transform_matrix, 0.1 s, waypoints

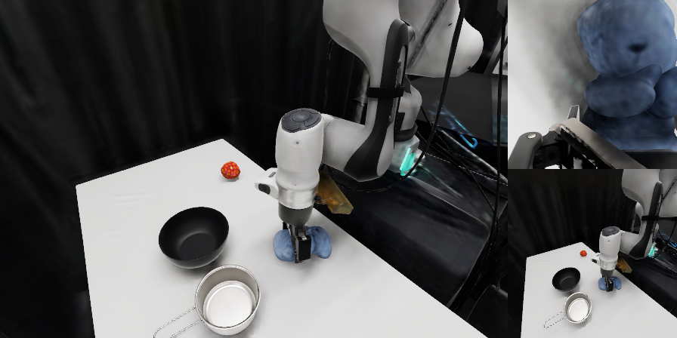R 434 67 21, 0 1 -100, 38 93 1, 84. Camera 723 355 533, -44 -70 -56, -83 55 -3
matrix: -0.926 0.376 -0.004 0.434 0.376 0.926 0.007 0.067 0.006 0.005 -1.000 0.021; gripper: 0.084

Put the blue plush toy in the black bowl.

matrix: -0.926 0.376 -0.003 0.433 0.376 0.926 0.007 0.067 0.006 0.005 -1.000 0.021; gripper: 0.044
